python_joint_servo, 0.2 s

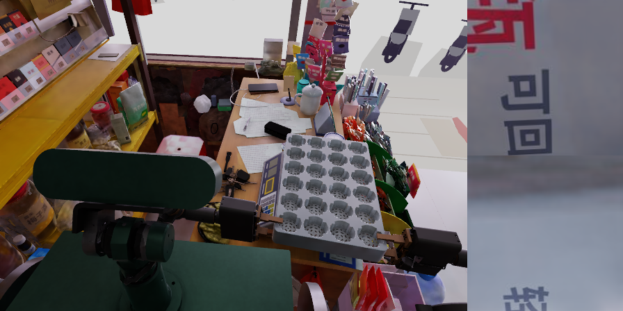R joints 106 -48 93 89 130 -87 10, 325 -418 127, 10 99 0, 0 0 100, 52. L joints 60 131 -74 -79 -53 76 -24, 349 -167 128, -10 -99 0, -1 0 100, 52. Base. Camera -80 -110 772, 73 9 -68, 11 -99 -2
right.servo_j([1.842, -0.845, 1.621, 1.549, 2.274, -1.523, 0.182])
right.gripper.move(0.052)
left.servo_j([1.050, 2.284, -1.299, -1.371, -0.928, 1.327, -0.417])
left.gripper.move(0.052)
base.move(0.000, 0.000, 0.000)

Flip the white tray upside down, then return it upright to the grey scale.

right.servo_j([1.845, -0.842, 1.625, 1.555, 2.277, -1.521, 0.189])
right.gripper.move(0.011)
left.servo_j([1.047, 2.286, -1.292, -1.380, -0.924, 1.328, -0.430])
left.gripper.move(0.011)
base.move(0.000, 0.000, 0.001)
